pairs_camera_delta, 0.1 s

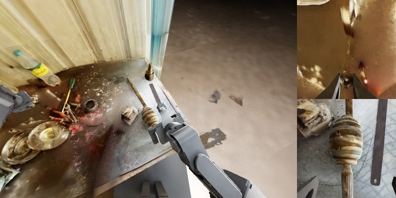R 58 113 450, -26 -1 97, 88 -41 23, 99. L -664 39 564, -25 31 92, 64 -66 39, 16. Base. Camera 572, 0 -50 -87

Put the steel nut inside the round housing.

R: position x=+0 y=+0 z=+0 rotation rx=-0.1 ry=+0.0 rz=+0.0 grip=+1 | L: position x=+6 y=+15 z=-29 rotation rx=+0.2 ry=+1.6 rz=+0.9 grip=-16 | base forward=+0 left=+0 turn_left=+0.0
